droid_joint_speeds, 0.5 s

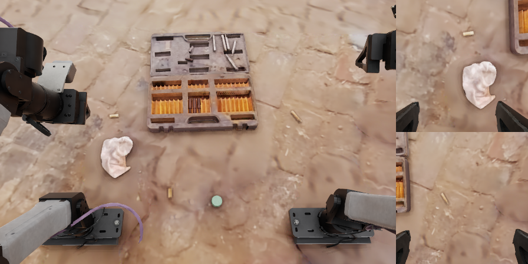R joints -13 74 91 -79 -6 -10, 274 -355 315, 47 0 -88, -2 -100 -1, 90. L joints 0 60 61 -70 1 2, 218 309 212, 35 -2 -94, -3 -100 1, 67. Camera -88 24 737, 44 0 -90, 0 -100 0

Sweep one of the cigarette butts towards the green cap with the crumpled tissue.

[0.00, 0.00, 0.00, 0.00, 0.00, 0.00, 0.00, -0.29, -0.16, -0.40, 0.13, -0.09, -0.30, 0.45]
